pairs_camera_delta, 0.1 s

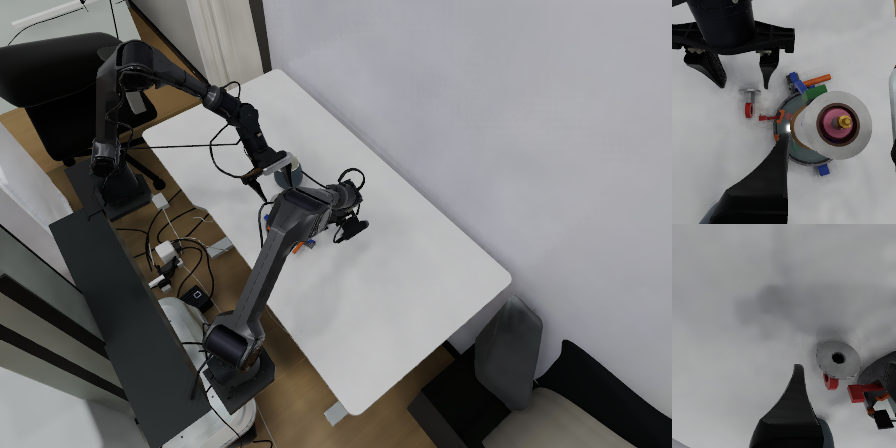R -21 -13 1258, -23 26 94, -79 51 -33, 62. L -162 -90 1157, 32 81 49, -78 52 -36, 76. Camera 1095, 0 -55 -84

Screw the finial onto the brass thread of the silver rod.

R: position x=-4 y=+7 z=+15 rotation rx=+0.0 ry=-0.6 rz=+0.2 grip=+1 | L: grip=+1
